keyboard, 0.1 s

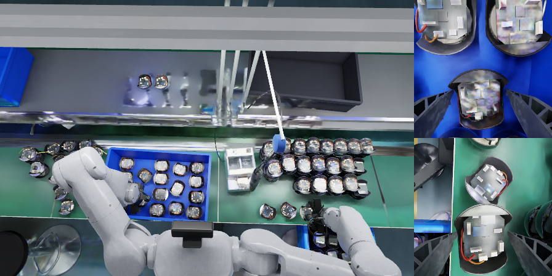R 456 1180 62, -15 97 17, -3 -17 98, 65. L -346 1231 129, 0 100 0, -7 0 -100, 72. Camera 1254, -1 94 35, 100 1 0

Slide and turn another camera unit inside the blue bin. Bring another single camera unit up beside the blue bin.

R> a6 x15 L> r5 z7
